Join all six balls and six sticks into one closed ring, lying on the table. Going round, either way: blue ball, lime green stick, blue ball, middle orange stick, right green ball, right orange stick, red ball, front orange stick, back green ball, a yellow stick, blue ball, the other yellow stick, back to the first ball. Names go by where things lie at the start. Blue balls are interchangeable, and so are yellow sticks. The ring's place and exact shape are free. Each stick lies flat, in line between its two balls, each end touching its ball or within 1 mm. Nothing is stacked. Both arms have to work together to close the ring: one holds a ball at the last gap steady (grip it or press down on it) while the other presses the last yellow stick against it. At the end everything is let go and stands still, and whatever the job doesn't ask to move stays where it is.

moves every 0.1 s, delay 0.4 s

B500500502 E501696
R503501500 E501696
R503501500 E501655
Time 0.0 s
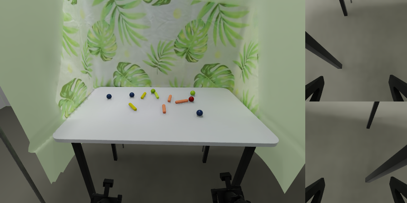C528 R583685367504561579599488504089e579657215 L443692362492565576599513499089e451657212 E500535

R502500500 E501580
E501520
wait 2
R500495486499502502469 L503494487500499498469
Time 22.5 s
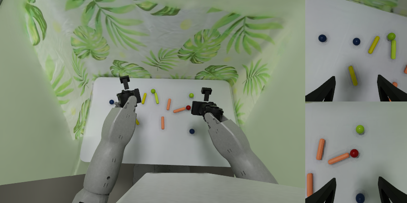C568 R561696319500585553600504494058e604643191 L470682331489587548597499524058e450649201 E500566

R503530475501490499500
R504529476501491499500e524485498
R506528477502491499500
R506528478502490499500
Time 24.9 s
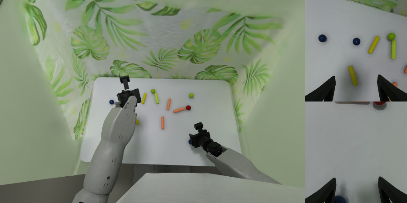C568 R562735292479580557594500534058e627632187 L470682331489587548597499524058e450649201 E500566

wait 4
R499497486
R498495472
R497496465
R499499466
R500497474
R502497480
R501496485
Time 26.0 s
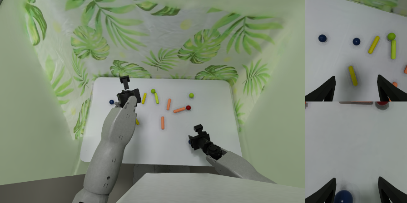C568 R560733286478579557594501535058e627630184 L470682331489587548597499524058e450649201 E500566

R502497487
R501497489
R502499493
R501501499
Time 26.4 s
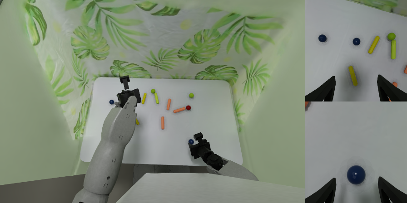C568 R560733278479580557594501535058e629628179 L470682331489587548597499524058e450649201 E500566

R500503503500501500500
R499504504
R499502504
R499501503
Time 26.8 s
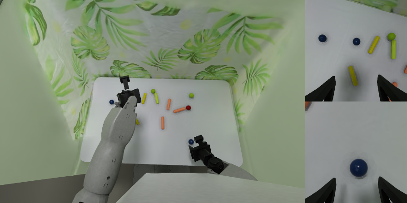C568 R559733275479580557594501535058e630627177 L470682331489587548597499524058e450649201 E500566

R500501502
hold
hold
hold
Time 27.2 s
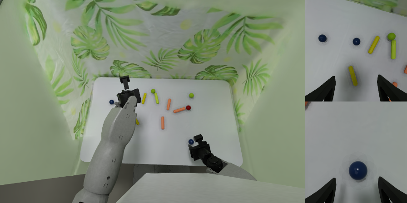C568 R559733277479579557594500534058e629628178 L470682331489587548597499524058e450649201 E500566

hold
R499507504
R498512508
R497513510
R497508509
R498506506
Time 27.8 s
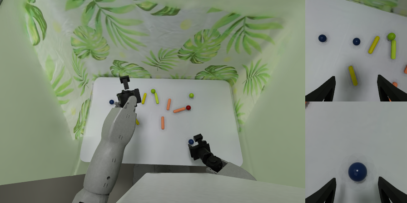C568 R559735277479579557594500534058e628628179 L470682331489587548597499524058e450649201 E500566

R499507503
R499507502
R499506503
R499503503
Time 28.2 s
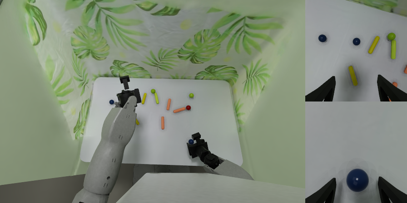C568 R558740280479579557594500534058e625631181 L470682331489587548597499524058e450649201 E500566

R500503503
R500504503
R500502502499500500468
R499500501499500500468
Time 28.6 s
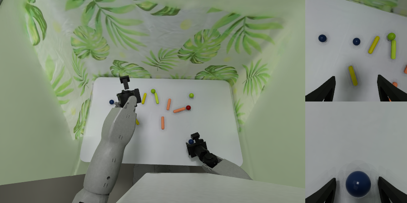C568 R558743281479579557594500534058e623633182 L470682331489587548597499524058e450649201 E500566

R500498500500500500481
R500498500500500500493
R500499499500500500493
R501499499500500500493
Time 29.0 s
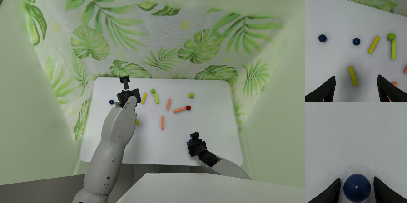C568 R558744281479580557594500534034e622633183 L470682331489587548597499524058e450649201 E500566

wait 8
R503485497
R505472494
R498467508
R494470525
R485480540500499500490
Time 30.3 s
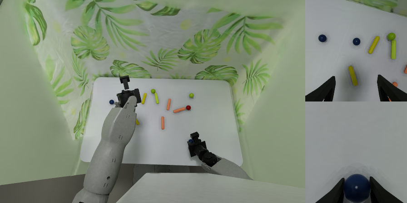C568 R558743281479579557594500534034e623633183 L470682331489587548597499524058e450649201 E500566

R481488545501498501490
R483496537
R487499533500499500490
R486500531500498500490
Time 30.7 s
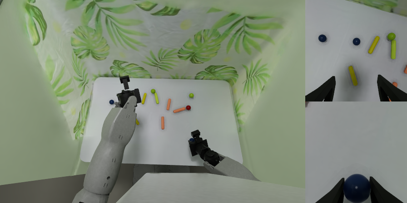C568 R556733286479580555594500535034e625632184 L470682331489587548597499524058e450649201 E500566

R485499533
R486496538
R485496539501499500490
R486496537
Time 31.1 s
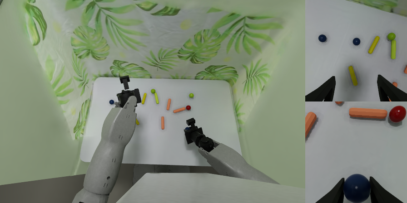C568 R550733299477580555593501538034e620637194 L470682331489587548597499524058e450649201 E500566

R485496537500498499490
R484496537
R485496536501498500490
R485496538
